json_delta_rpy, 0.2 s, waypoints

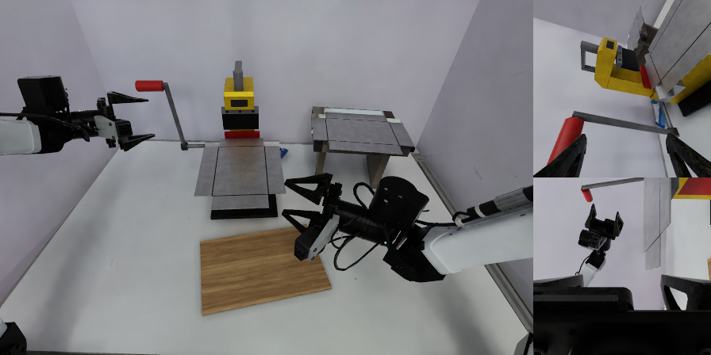R 277 -40 213, 37 93 2, 2 1 -100, 84. L 471 291 277, 46 -88 -12, -30 -2 -96, 80. Camera -85 3 589, 75 0 -66, 1 -100 1

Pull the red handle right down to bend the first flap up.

{"right": {"position": {"x": -24.6, "y": 35.4, "z": -15.8}, "rotation": {"roll": -0.6, "pitch": 1.1, "yaw": -21.4}}, "left": {"position": {"x": 12.8, "y": 24.8, "z": 57.8}, "rotation": {"roll": 1.4, "pitch": 8.2, "yaw": 3.0}, "grip": 0.84}}
